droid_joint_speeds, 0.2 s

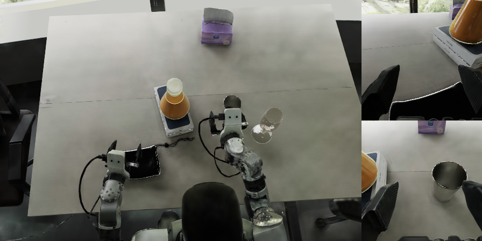R joints -37 -8 3 -22 39 64 -38, 383 -94 113, 91 4 -41, 3 -100 -4, 80. L joints 7 37 19 -30 -39 29 -12, 301 218 102, 94 -23 -25, -23 -97 2, 74. Camera -3 59 1077, 36 -1 -93, -6 -100 -1

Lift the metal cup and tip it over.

[-0.06, 0.14, -0.11, 0.11, 0.00, 0.16, -0.27, 0.02, 0.00, 0.00, 0.00, 0.00, 0.00, 0.00, 0.00, 0.08]
